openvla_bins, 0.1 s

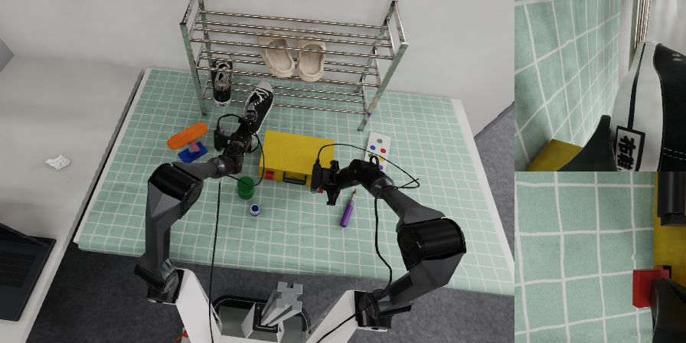R 209 49 946, -30 22 93, 15 -95 28, 0. L -29 -157 1010, 25 -61 75, 12 -75 -65, 74. Camera 910, 3 -50 -87

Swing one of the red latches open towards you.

129 127 127 128 128 128 0 126 124 131 128 127 126 85
